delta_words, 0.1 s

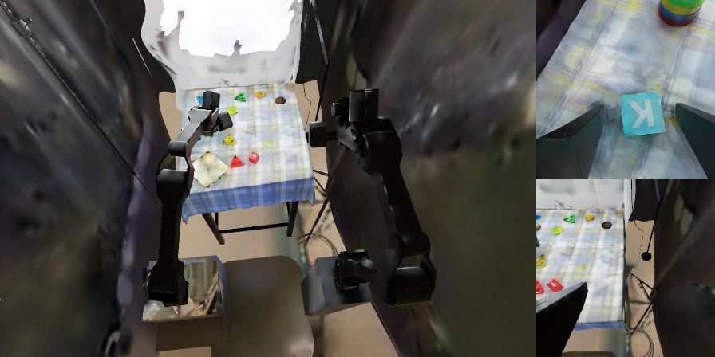R 183 584 484, -8 66 75, 99 0 10, 86. L -256 852 698, -27 82 50, 88 0 47, 62. Camera 872, -1 87 49, 100 1 0

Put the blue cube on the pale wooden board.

R right 0 L down 1 away 1 cw 1 close 45
